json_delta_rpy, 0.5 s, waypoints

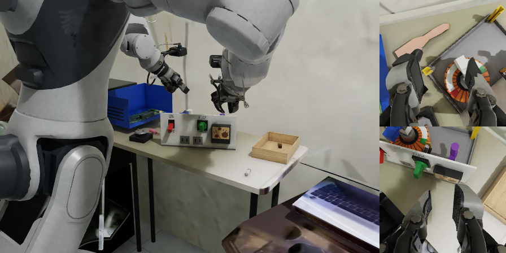R 330 -237 178, 55 57 -62, 72 -70 -1, 28. L 425 9 180, 72 -14 -68, -19 -98 1, 50. Camera -517 -756 445, 75 58 -32, 61 -79 0

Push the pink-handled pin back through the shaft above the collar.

{"right": {"rotation": {"roll": 0.0, "pitch": 0.1, "yaw": 0.0}}, "left": {"position": {"x": -13.4, "y": 82.1, "z": -70.4}, "rotation": {"roll": 4.0, "pitch": 3.7, "yaw": -32.1}, "grip": 0.42}}
